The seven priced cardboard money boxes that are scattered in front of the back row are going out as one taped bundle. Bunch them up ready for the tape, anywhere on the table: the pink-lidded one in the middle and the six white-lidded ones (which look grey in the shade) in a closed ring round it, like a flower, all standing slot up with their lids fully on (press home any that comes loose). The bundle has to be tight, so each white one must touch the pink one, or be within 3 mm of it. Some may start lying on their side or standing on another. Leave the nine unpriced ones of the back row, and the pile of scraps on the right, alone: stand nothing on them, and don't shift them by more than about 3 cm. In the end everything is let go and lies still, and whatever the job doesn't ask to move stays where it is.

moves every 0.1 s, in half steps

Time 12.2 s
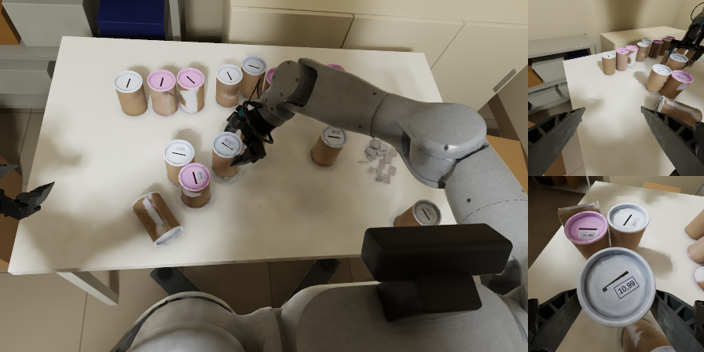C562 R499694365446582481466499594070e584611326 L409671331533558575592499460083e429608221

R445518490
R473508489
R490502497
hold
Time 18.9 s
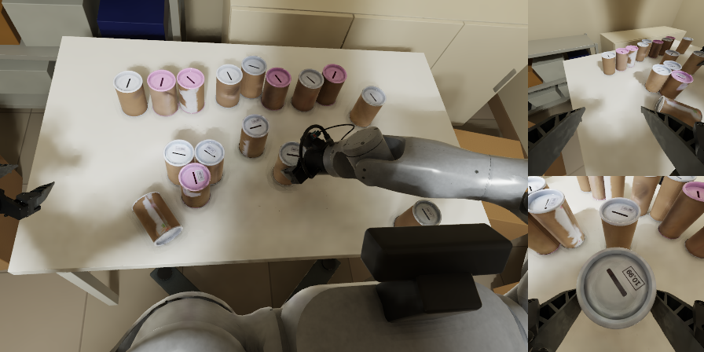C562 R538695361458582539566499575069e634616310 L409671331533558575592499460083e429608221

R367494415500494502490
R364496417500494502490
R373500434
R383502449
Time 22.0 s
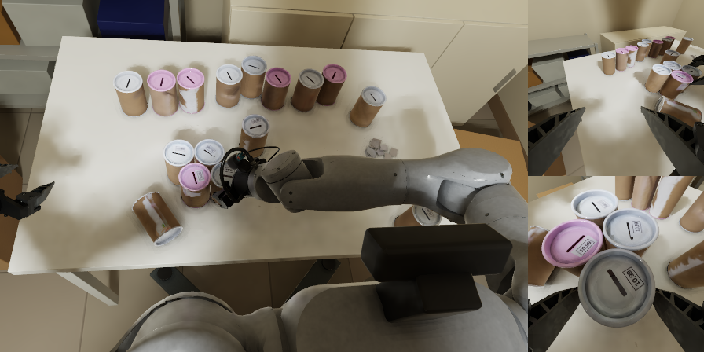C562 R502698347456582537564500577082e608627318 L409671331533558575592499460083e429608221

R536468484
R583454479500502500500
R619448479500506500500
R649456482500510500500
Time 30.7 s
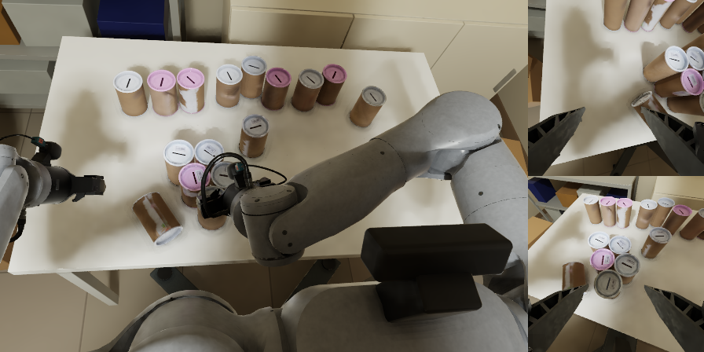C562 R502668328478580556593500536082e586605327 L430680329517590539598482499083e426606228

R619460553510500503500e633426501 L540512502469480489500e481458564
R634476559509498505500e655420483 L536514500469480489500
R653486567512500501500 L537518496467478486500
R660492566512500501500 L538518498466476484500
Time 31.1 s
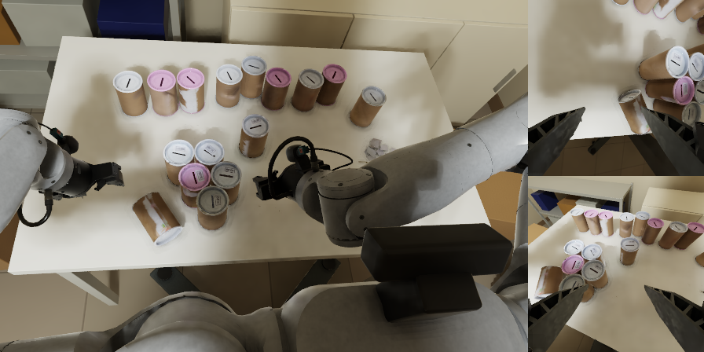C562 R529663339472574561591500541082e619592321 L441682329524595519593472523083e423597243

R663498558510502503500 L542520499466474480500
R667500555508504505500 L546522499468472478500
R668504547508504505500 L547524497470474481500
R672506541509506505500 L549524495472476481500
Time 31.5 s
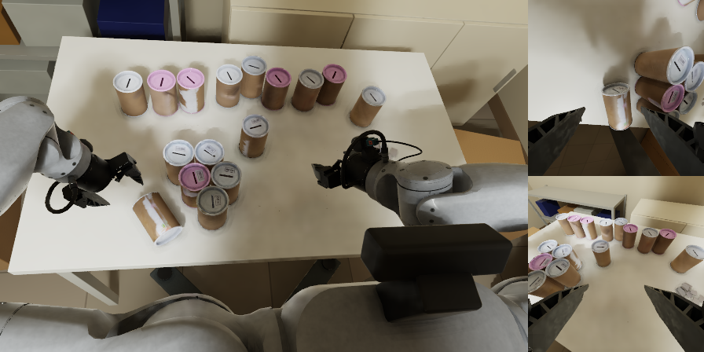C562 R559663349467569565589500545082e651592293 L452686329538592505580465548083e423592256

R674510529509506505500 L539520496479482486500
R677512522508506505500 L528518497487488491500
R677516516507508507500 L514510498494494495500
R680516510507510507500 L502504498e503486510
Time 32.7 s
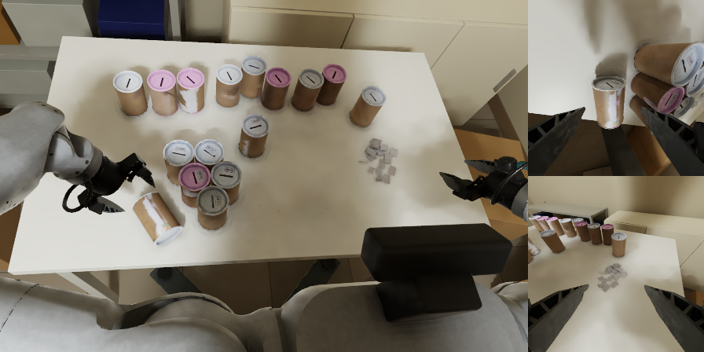C562 R633669353463558572589501545082e659602235 L457689329543590500574464556083e424589263

hold
hold
L510524499
L518548498
L523570492
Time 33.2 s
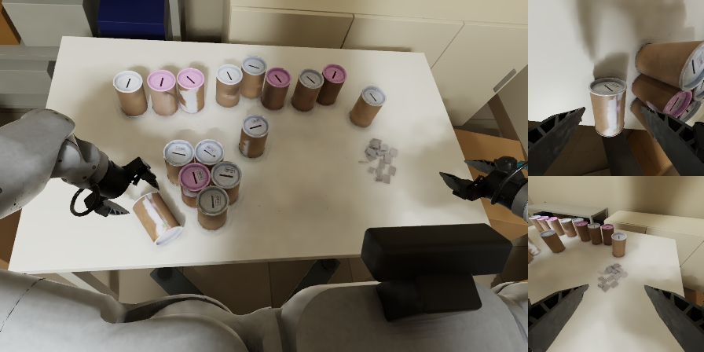C562 R633669353463558572589501545082e659602235 L459695329543590502574463556083e425590266

L523578494
L517564492e520500557
L511544493e519492548
L501520494498500502477
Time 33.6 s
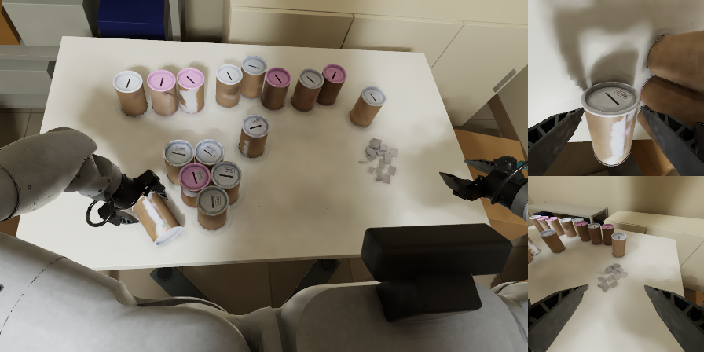C562 R633669353463558572589500546082e659601235 L462706329544590501574464557078e428590275

L500506498498500502477
L500502498498500500487
L500500498500500500492e505492509
L498500498500500500492e503492506
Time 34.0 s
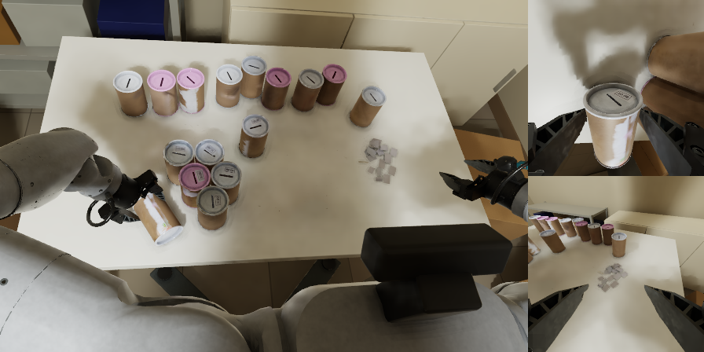C562 R633669353463558572589500546082e659601235 L462706329543590501574464557069e429590276

L498502496498500500492
hold
hold
hold
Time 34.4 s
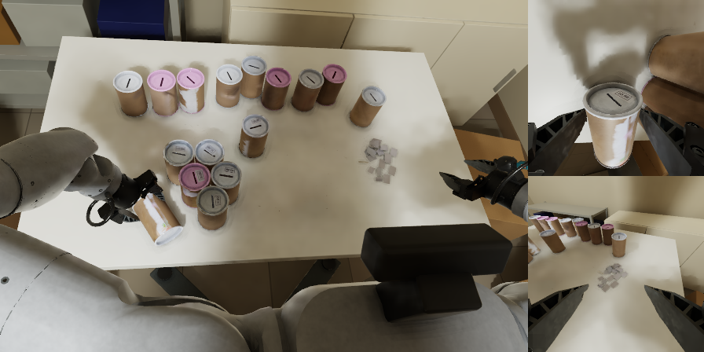C562 R633669353463558572589500546082e659601235 L462706329543590501574464557069e429589276

hold
L502484498504504504490
L502468496507508507490
L506462501523522515490
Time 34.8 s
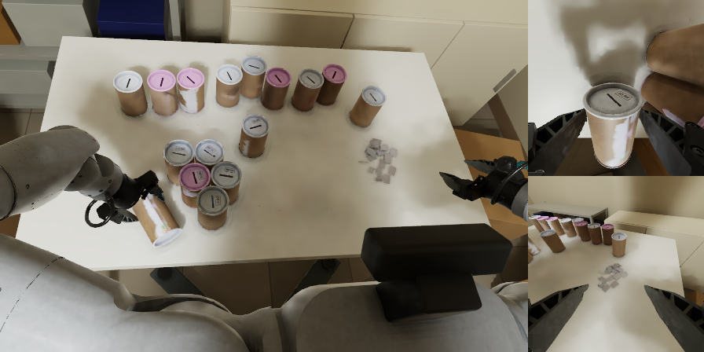C562 R633669353463558572589500546082e659601235 L461703328538592502579466551069e427588272

L506466505533534526490
L514466502542538525490
L514468504548540523490
L514472500550538520490e481558377
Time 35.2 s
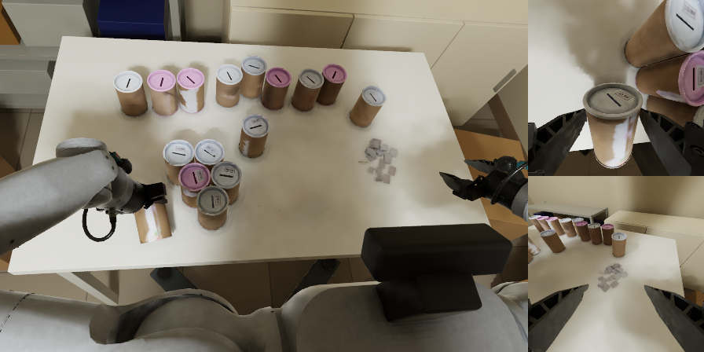C562 R633669353463558572589500546082e659601235 L461698328521595522596475516069e424591254

L518470502551538516490
L520470502551536510490
L519470506556532504490
L510472499556532502490
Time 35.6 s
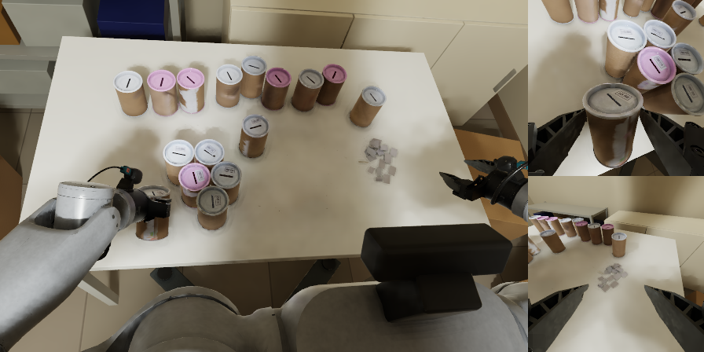C562 R633669353463558572589500546082e659601235 L464692329523583551597485480069e427610227

L507478491554532500490
L504482486551530496490
L504484484549530491490
L502498482548528487490
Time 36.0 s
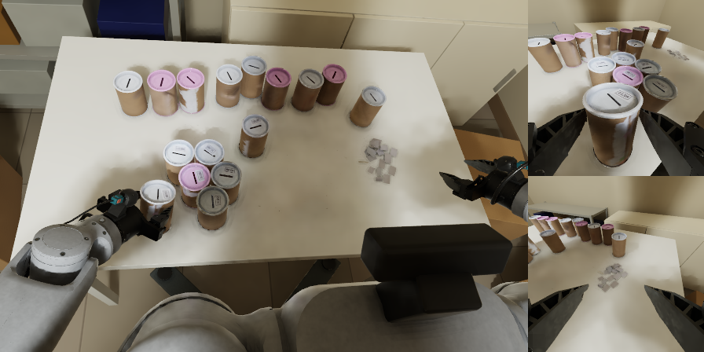C562 R633669353463558572589500546082e659601235 L467687328542556571588495453069e433612215

L506510481548528483490
L508520483538524484490
L505522489530520485490
L514520500521514488490
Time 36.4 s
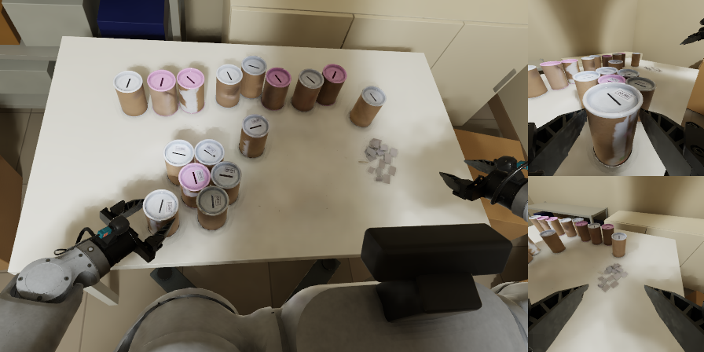C562 R633669353463558572589500546082e659601235 L469690324560531574578499438069e434618217

L519522508513506491490
L530518517506504497490
L530518521
L516506516
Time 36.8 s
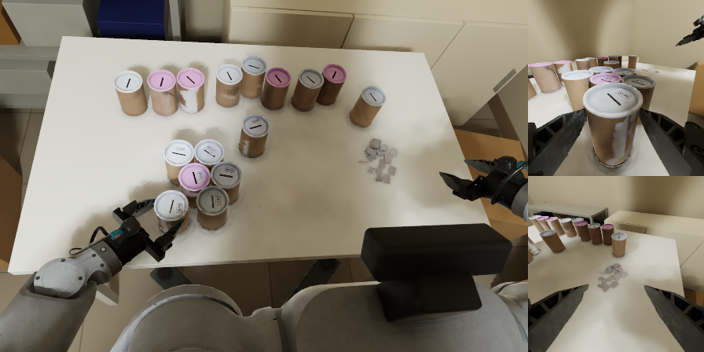C562 R633669353463558572589500546082e659601235 L474693326562526574576500435069e435625220

L505500507
hold
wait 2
L504504502498500498490
L506506503
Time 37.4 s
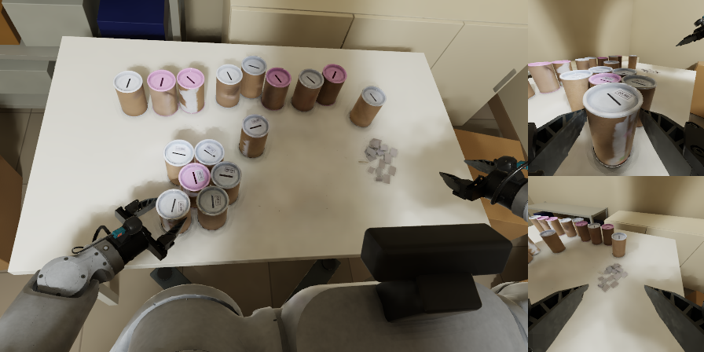C562 R633669353463558572589500546082e659601235 L475694327562526574576499436069e436626220

L509506505
L511506509
L511506509
L509506507
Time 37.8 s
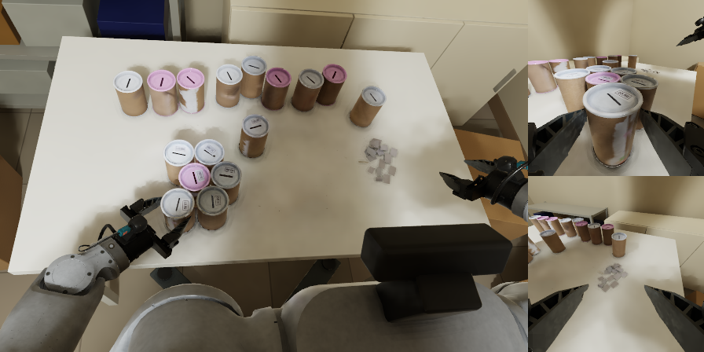C562 R633669353463558572589500546082e659601235 L478695328563526574576499435069e436628221

L508504505
L504502504
hold
hold
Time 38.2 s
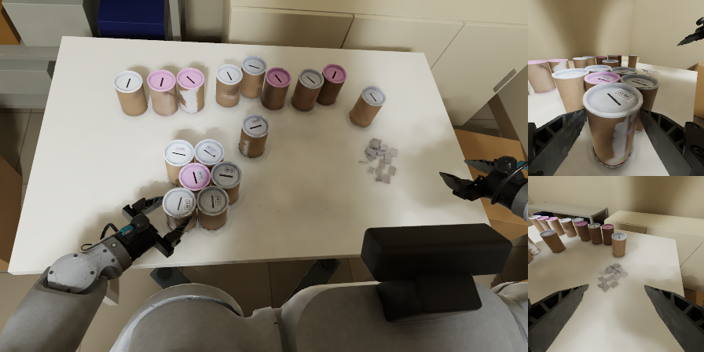C562 R633669353463558572589500546082e659601235 L478695329563526574576499436069e437629221

hold
hold
L500500500500500500514
L500500500500498500514
L500500500500500500511
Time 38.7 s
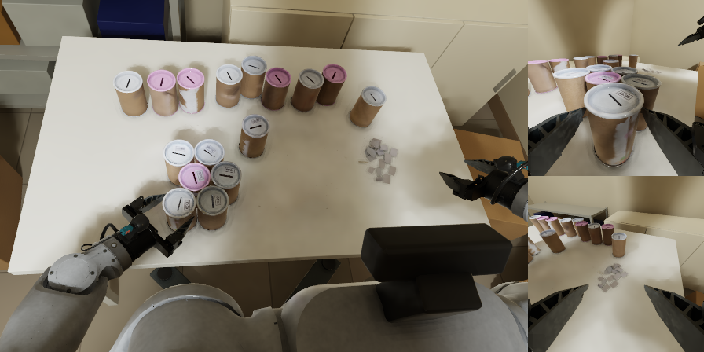C562 R633669353463558572589500546082e659601235 L478696329562526574577499436081e437629221

hold
hold
hold
hold
L489490487
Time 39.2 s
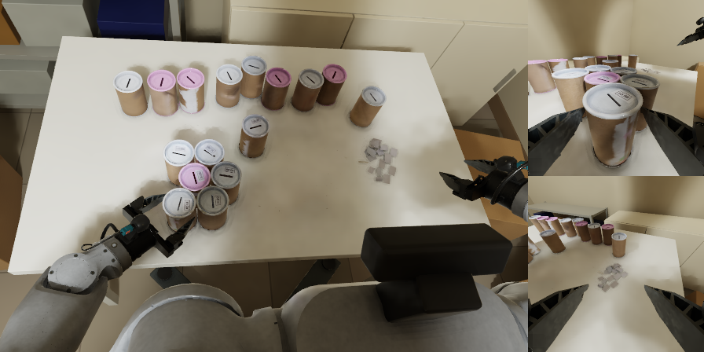C562 R633669353463558572589500546082e659601235 L478695329562526574577499436081e436628221

L479478475
L487456487496500502500
L502438502494502503500
L527434529491504509500
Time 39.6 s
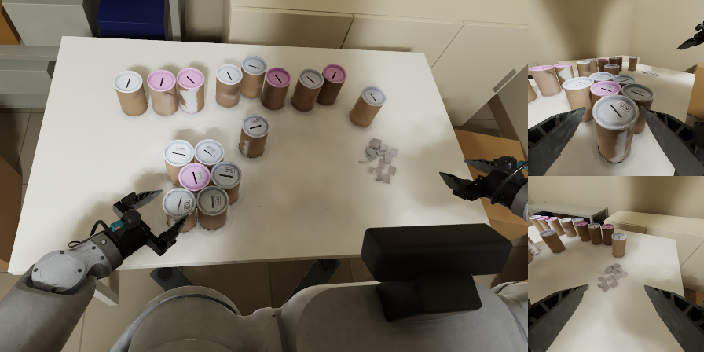C562 R633669353463558572589500546082e659601235 L476687328561530573577498436081e432619221

L539446547487506513500
L554454560486508515500
L555466568484508516500e472482571
L562472573482508518500e478498586
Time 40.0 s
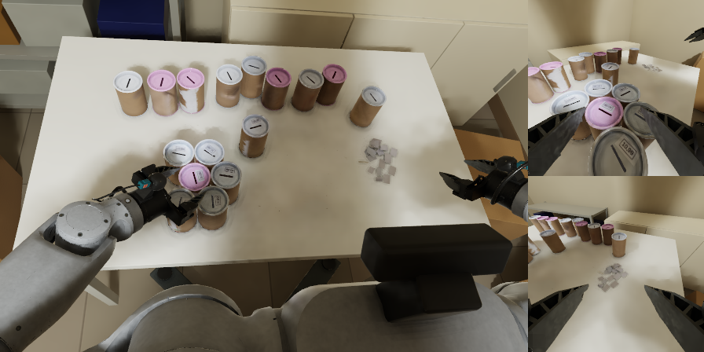C562 R633669353463558572589500546082e659601235 L485681340559547566575497434081e428615232

L561476581482508520500
L566478590481510522500
L575478605481510524500
L589480625479510526500
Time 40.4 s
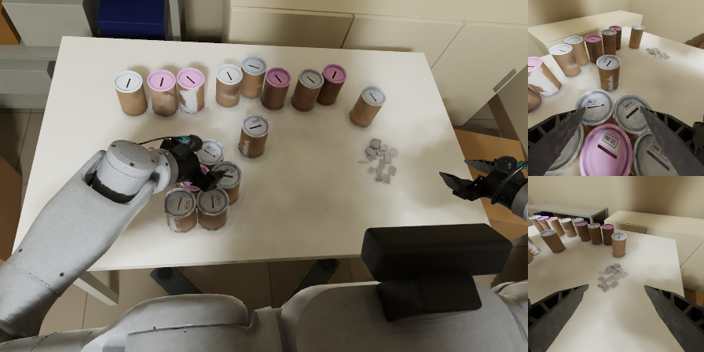C562 R633669353463558572589500546082e659601235 L494682352553565554573498431081e430627246

L600480636477512528500
L595486625483510522500
L582490610490508517500
L553504568493504511500
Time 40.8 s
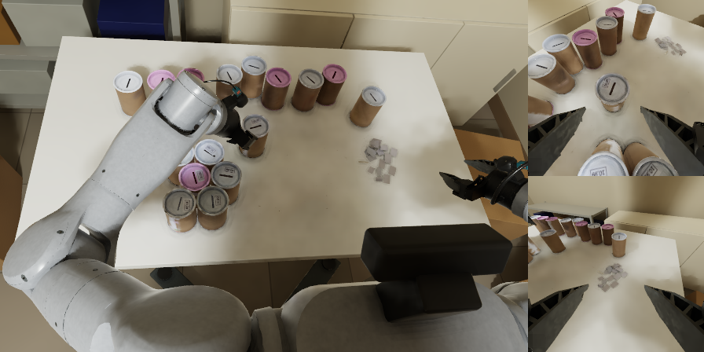C562 R633669353463558572589500546082e659601235 L511681376543581541569500427081e446635281

L535504544495502506500
L516504520e511484527
L505500507e499488512
hold
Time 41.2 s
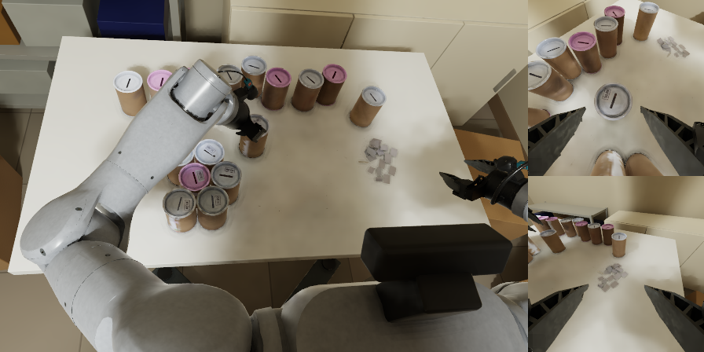C562 R633669353463558572589500546082e659601235 L515682380542582539568499427081e449634288

hold
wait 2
L505524507
L513548511
L521570512
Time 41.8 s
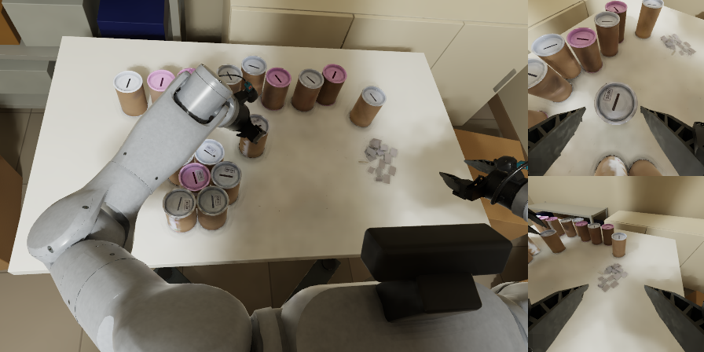C562 R633669353463558572589500546082e659601235 L515686382542582539568500427081e451635288

L523578513
L517564508
L514544504
L508520503500500500478
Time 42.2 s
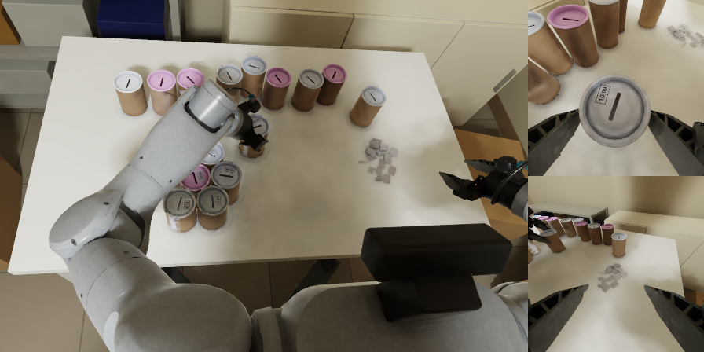C562 R633669353463558572589500546082e659601235 L518698384542582539568500427077e456638290

L504506500500502500478e497490506
L502500500500500500487e493488505
L498502500500500502491
L500502500500500500491
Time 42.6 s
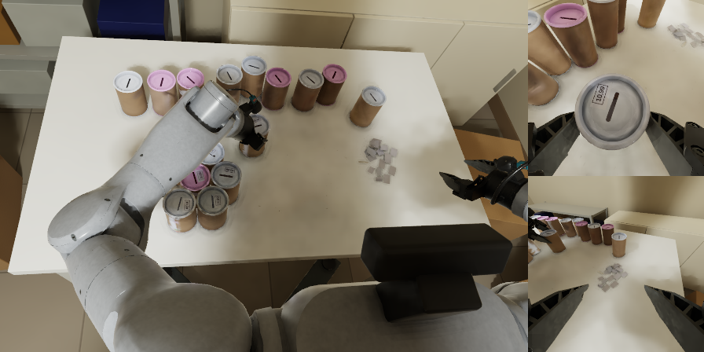C562 R633669353463558572589500546082e659601235 L519699384542582539568500427069e456637291

L500500498500500500491
hold
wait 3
L486478500
L472456503500504500490
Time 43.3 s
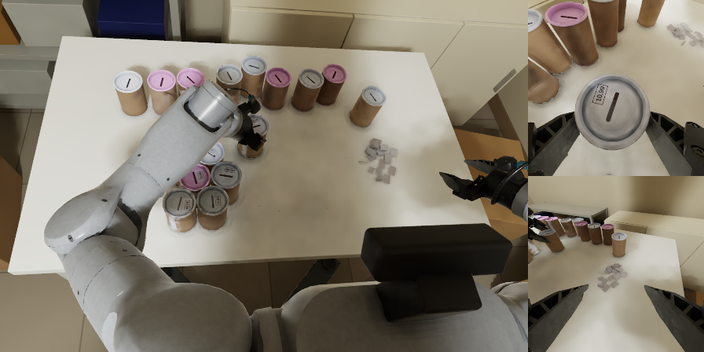C562 R633669353463558572589500546082e659601235 L517697383542582538567499426069e454635291

L438418513502510500490
L411392518502514500490
L385382519504516502490
L380386513504520502490
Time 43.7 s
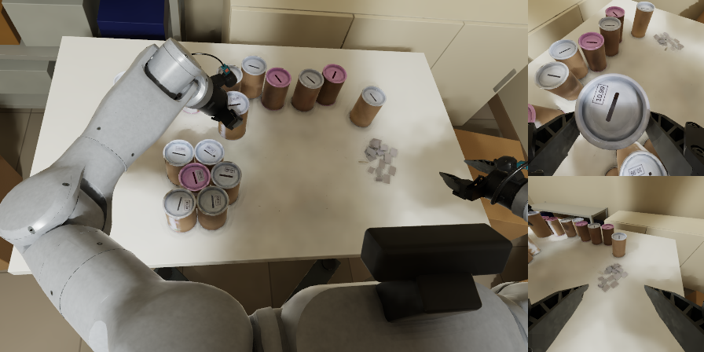C562 R633669353463558572589500546082e659601235 L501677384548582532557498418069e444622290

L373402484502522502490
L372414460502524502490
L376446422502524502490
L386466399502524502490
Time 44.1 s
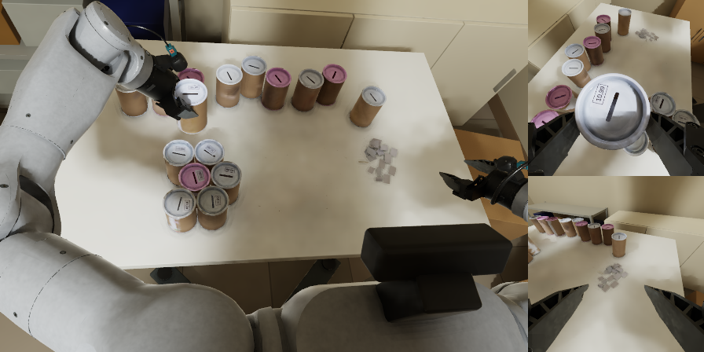C562 R633669353463558572589500546082e659601235 L477662373553582523541500409069e433610282

L401492378500526502490
L409506373500526500490
L422534383500524500490
L431554400500520502490
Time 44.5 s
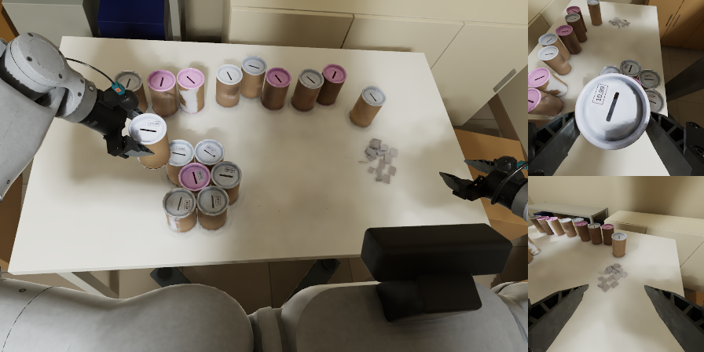C562 R633669353463558572589500546082e659601235 L462664351556582515525501403069e426605265

L459590433498518500490
L478616461498516500490
L506628483496512500490
L525624493496510500490
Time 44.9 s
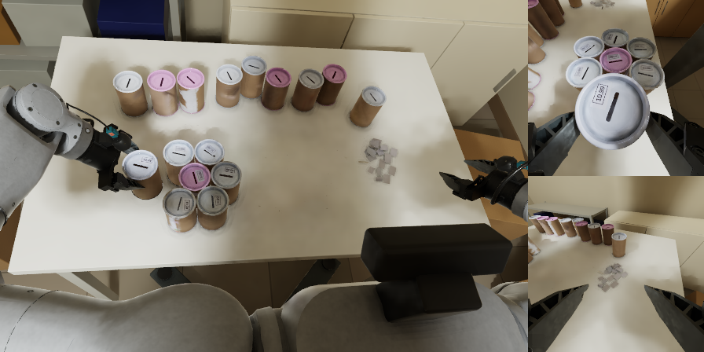C562 R633669353463558572589500546082e659601235 L456685342557582508513500401069e426609264

L536584500
L536548500
L520518502
L508506499
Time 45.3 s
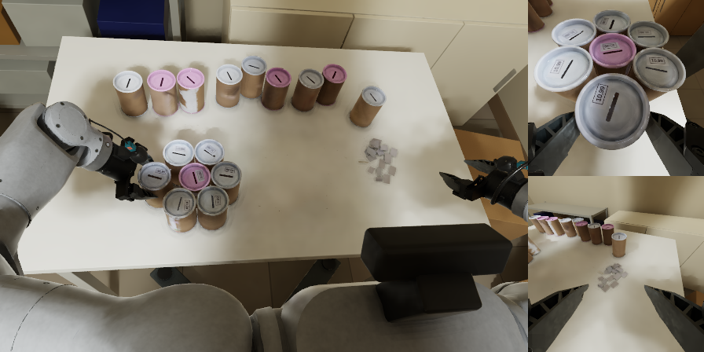C562 R633669353463558572589500546082e659601235 L462697342557582506511499401069e428614267

hold
hold
L512504501
L520508502
L522508500
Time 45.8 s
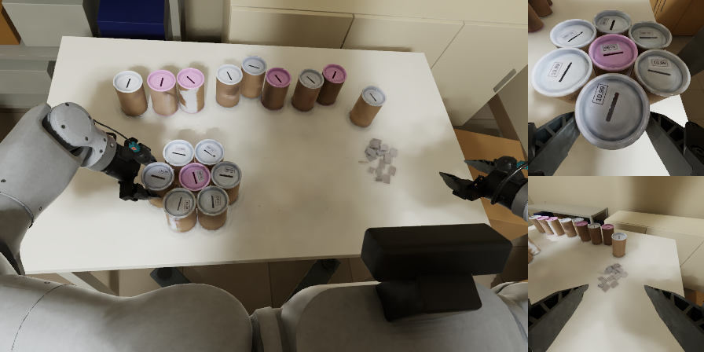C562 R633669353463558572589500546082e659601235 L464697343557582506511500401069e428615268

L514508500
L508506501
L506504501
L504502500
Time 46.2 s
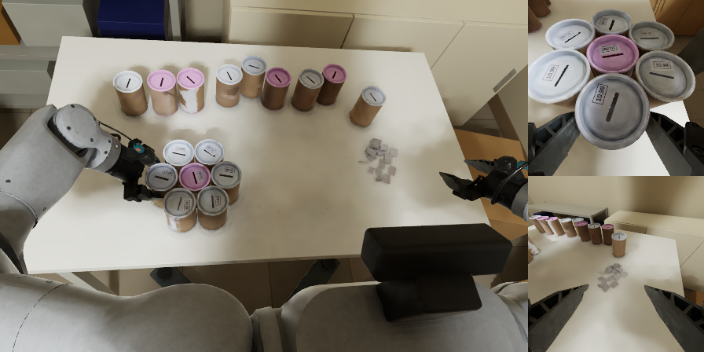C562 R633669353463558572589500546082e659601235 L466698343557582506511500401069e429615268

hold
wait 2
L502500500500500500514
L502500500500500500514
L500500500500500500510
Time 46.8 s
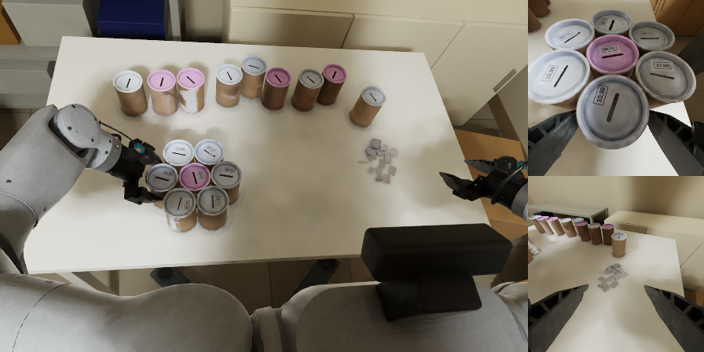C562 R633669353463558572589500546082e659601235 L466698343557582506511499401081e428615268

hold
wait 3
L490482499
L478466498
L462426500
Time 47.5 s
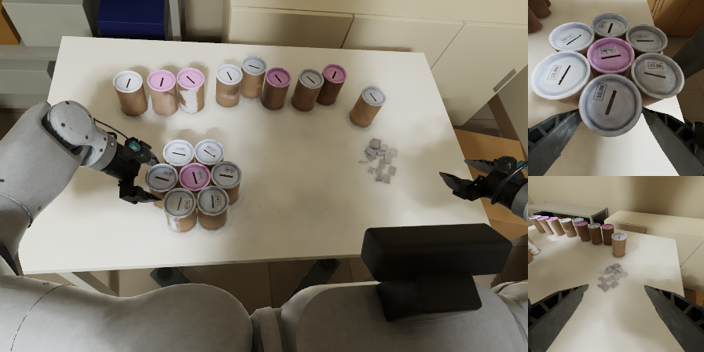C562 R633669353463558572589500546082e659601235 L463694341557582504510498401081e428613267

L452398499
L457392503
L467402504
L483428504
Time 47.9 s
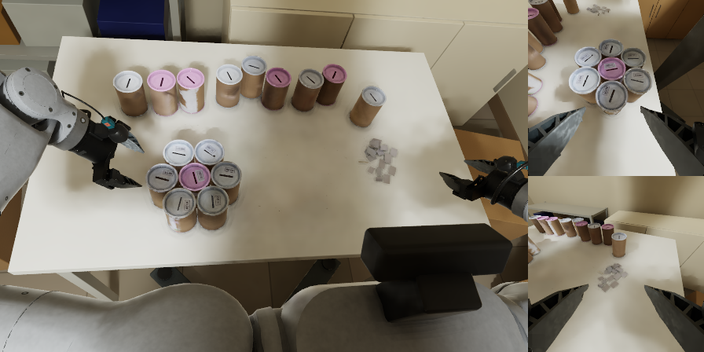C562 R633669353463558572589500546082e659601235 L456677341557582504510498401081e425607263

L491450505
L498476502
L498490502
hold
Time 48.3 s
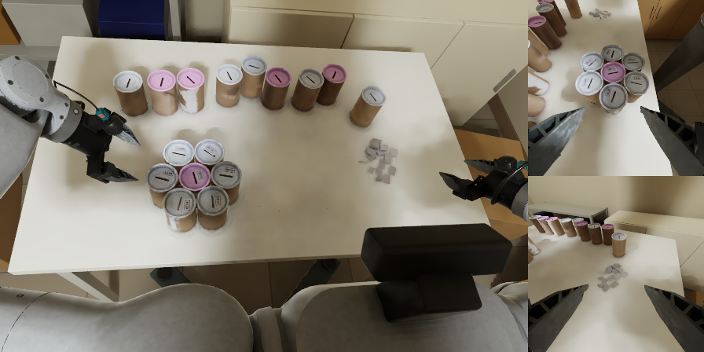C562 R633669353463558572589500546082e659601235 L455671341557582505511499401081e425606262

hold
hold
hold
hold
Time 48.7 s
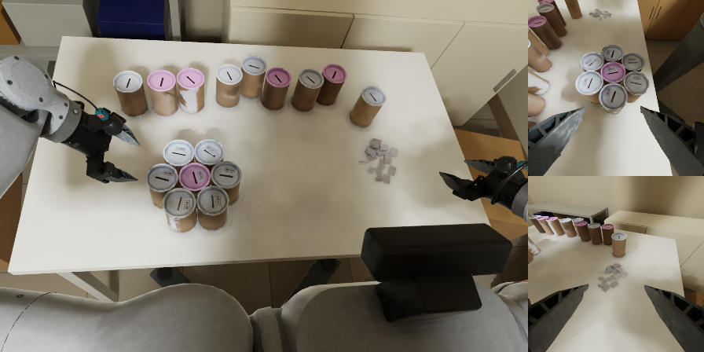C562 R633669353463558572589500546082e659601235 L455671341557582505511499401081e425606262

hold
hold
hold
hold
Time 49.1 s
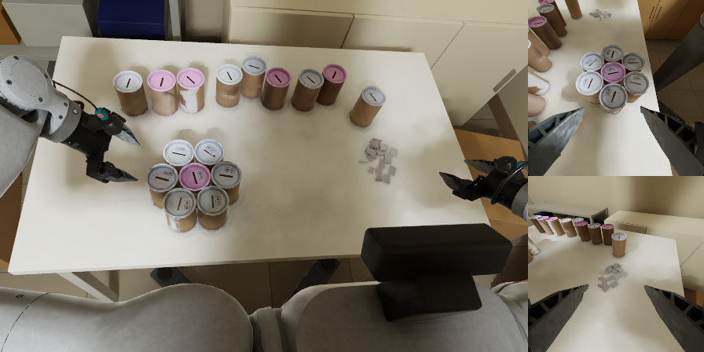C562 R633669353463558572589500546082e659601235 L455671341557582506511499401081e425606262

hold
hold
hold
hold
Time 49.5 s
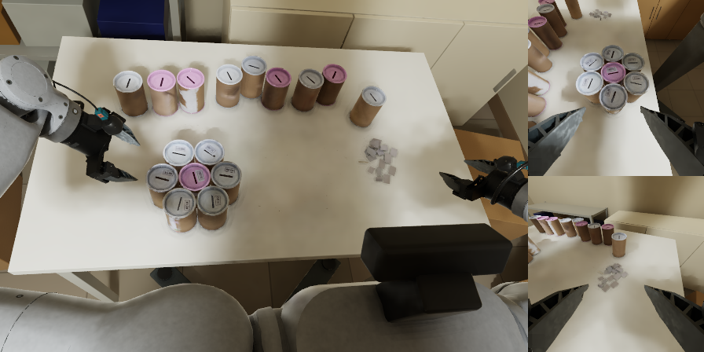C562 R633669353463558572589500546082e659601235 L455671341557582506511499401081e425605262

done
